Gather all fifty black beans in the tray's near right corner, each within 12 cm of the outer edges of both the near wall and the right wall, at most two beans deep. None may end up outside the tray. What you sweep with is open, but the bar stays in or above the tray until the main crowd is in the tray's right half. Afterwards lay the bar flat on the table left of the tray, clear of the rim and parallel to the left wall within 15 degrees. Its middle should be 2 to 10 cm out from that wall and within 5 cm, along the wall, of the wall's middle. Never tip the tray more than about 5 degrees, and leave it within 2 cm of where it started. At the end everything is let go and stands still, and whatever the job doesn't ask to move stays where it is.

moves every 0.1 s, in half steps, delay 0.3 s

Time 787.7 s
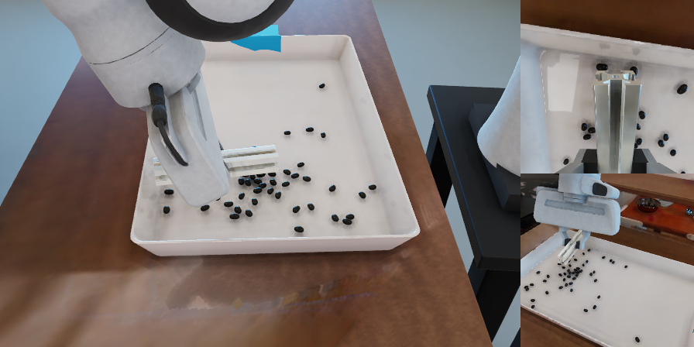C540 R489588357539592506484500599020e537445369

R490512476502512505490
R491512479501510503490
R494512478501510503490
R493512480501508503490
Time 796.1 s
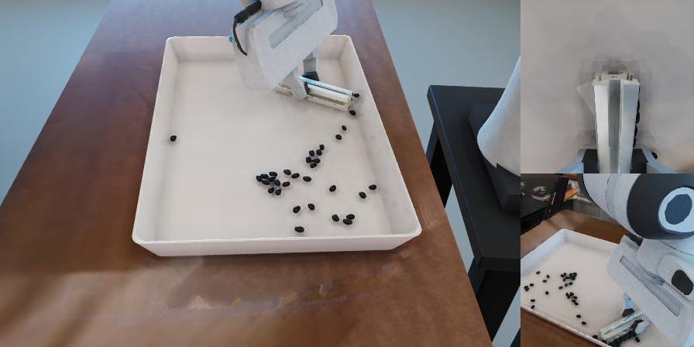C540 R516596411534592481547500588020e540445391

R500428475498508499490
R492414443497520501490
R485412423500536500490
R480414412500546500490
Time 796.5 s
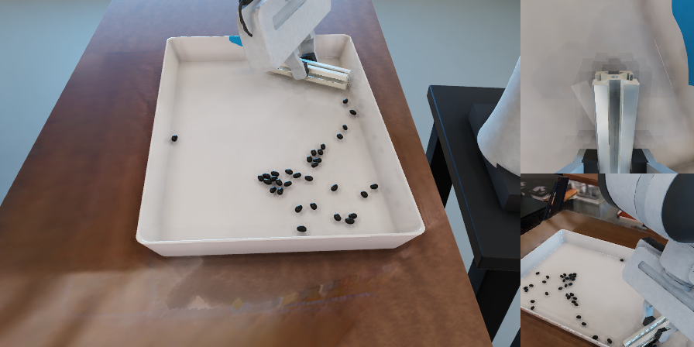C540 R515594418535592482544500590020e542443392

R482438429497536501490
R485462451497522501490
R492482473497510501490
R498490483
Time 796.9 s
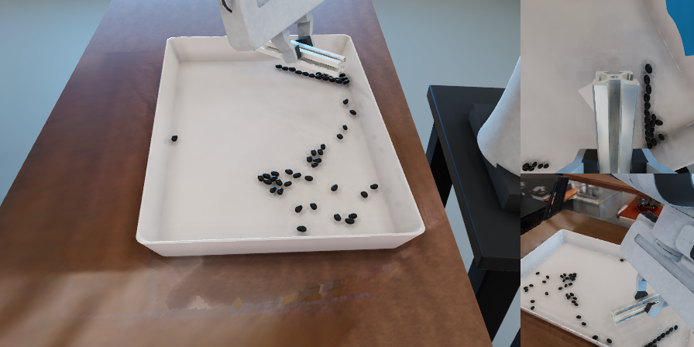C540 R511584409531592478560499580020e550439389

R501492485
R501492485
R501492485
R501492485
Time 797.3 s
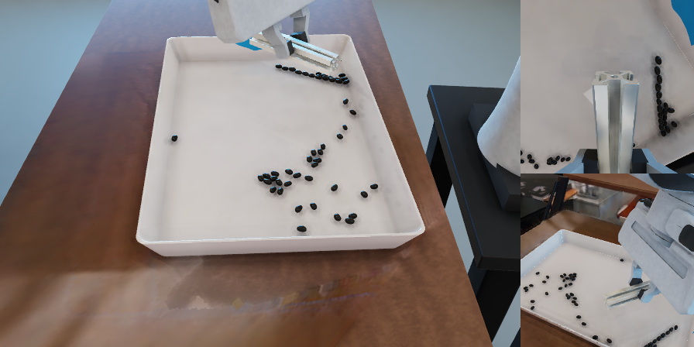C540 R510582408530593477563499578020e553437387

R501492485
R500492487
R500494491
R500494496
R503494499
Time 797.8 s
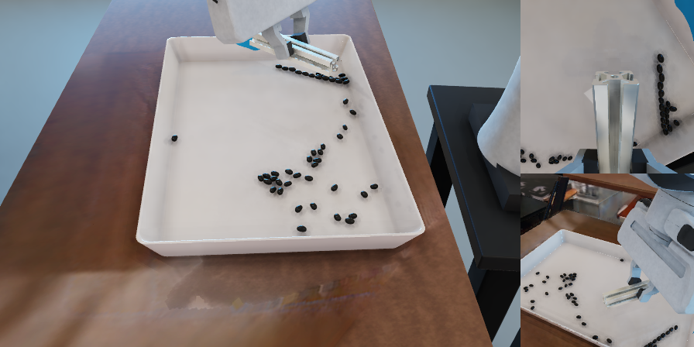C540 R510582406530592476563499578020e553437387

R504496502
R503498504
hold
hold
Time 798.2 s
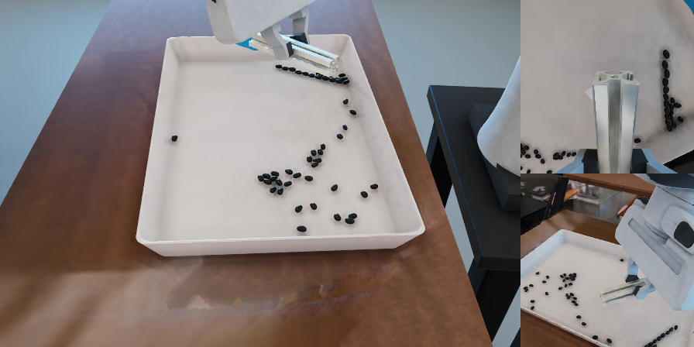C540 R510581405530592475563500578020e554437387

hold
hold
hold
R491516475503508499490
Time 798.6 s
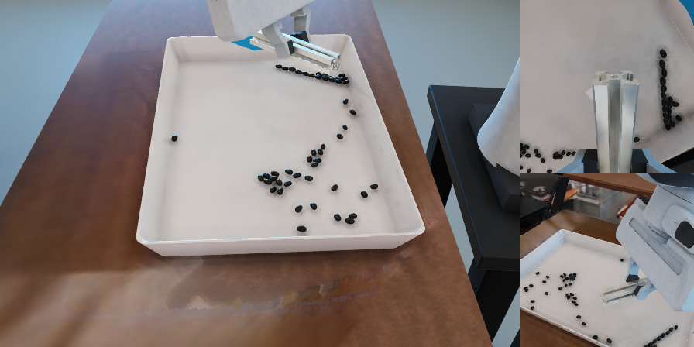C540 R510581406530592475564500577020e554437386

R481528451505516498490
R474532427505526498490
R469536415506530501490
R466536411506532501490
R468536412506532501490
R466534416506532501490
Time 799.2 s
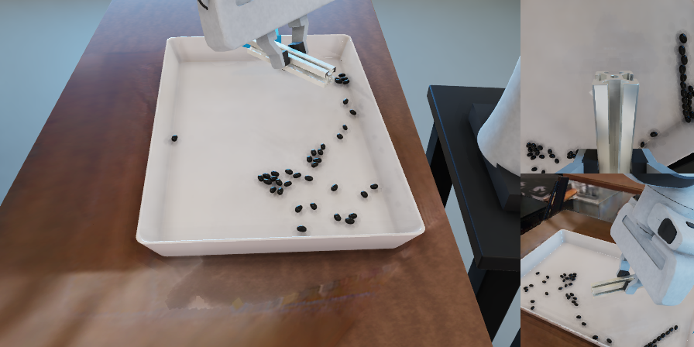C540 R508583397528592472571500570020e553437384

R463534416504532500490
R461536417504532500490
R459536421504530500490
R458536418504530500490
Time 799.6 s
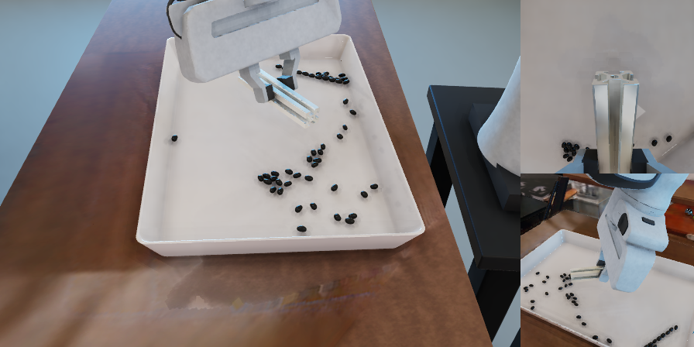C540 R503585383523592468582500558020e549438381

R457536415504530500490
R457540415504530500490
R459544416505530498490
R465556438504522500490
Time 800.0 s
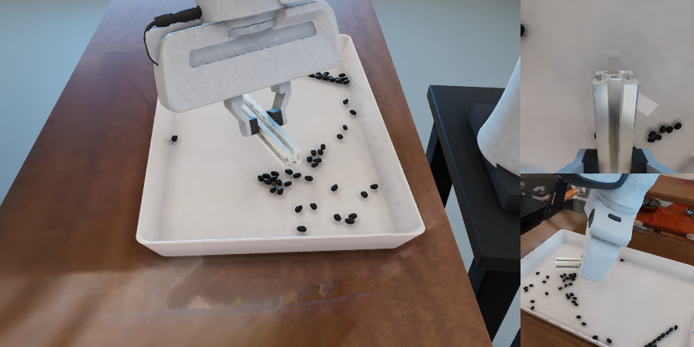C540 R499588370518592465590500545020e545440377

R469564456503514504490
R477560479503508504490
R483552493
R492542502501498503490
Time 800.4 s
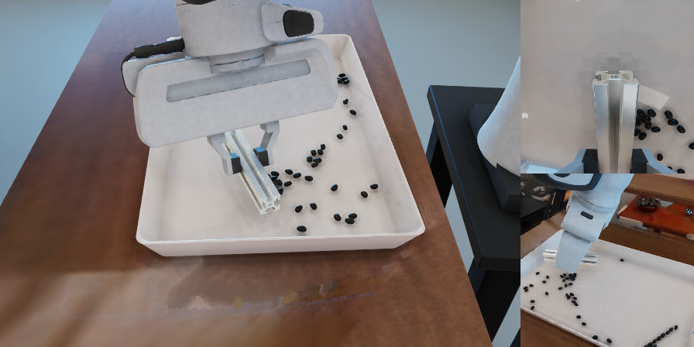C540 R496592359513592464594499533020e540443373

R498532504
R520514504502488505490
R545498506502482505490
R574500506504470505490
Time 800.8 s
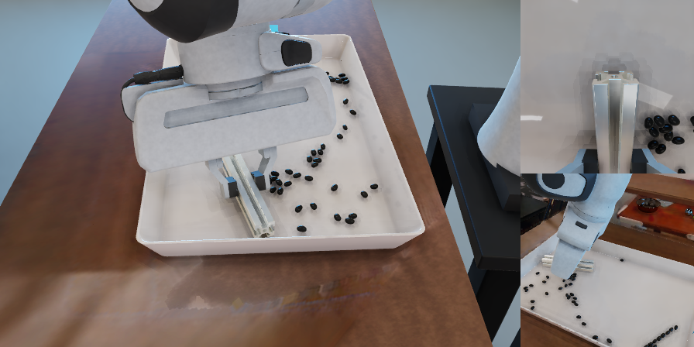C540 R496597358513592464595499532020e536446372

R595500506505460503490
R599502501505450503490
R594504499505444503490
R575504500504440502490
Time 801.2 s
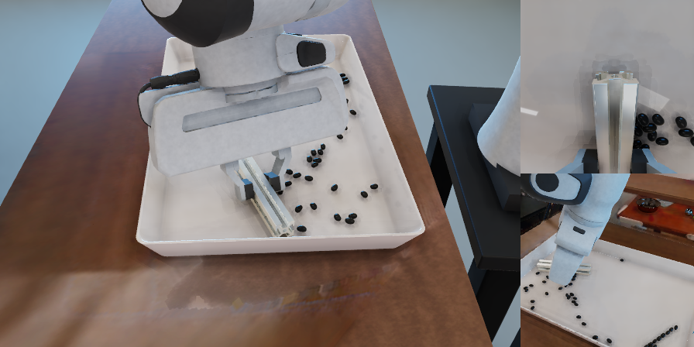C540 R503597358516592465591501542020e537445372

R557504499502440501490
R543504496500440500490
R537502490498440499490
R521502495498440499490
